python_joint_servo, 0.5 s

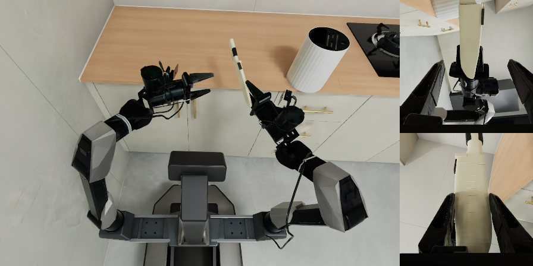R joints 24 79 -49 -39 5 81, 335 -167 336, 85 49 17, 22 -4 -97, 44. L joints -36 109 -96 -13 -34 -81, 337 -39 349, 34 -94 0, -16 -6 98, 78. Camera -165 0 836, 54 -2 -84, 0 -100 3
right.servo_j([0.411, 1.376, -0.861, -0.684, 0.089, 1.410])
right.gripper.move(0.044)
left.servo_j([-0.630, 1.896, -1.669, -0.228, -0.587, -1.418])
left.gripper.move(0.078)

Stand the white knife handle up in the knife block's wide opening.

right.servo_j([0.534, 1.435, -0.853, -0.796, 0.070, 1.493])
right.gripper.move(0.000)
left.gripper.move(0.080)
